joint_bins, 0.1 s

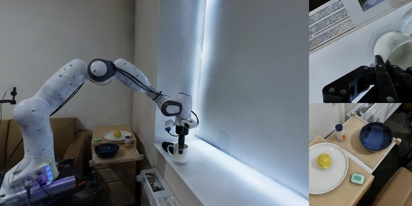R joints -31 43 -10 -85 14 128 14, 563 -443 170, 5 5 -100, 89 45 7, 6. Camera -225 -830 568, 79 59 -13, 60 -80 2

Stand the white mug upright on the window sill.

128 129 128 129 128 127 128 0
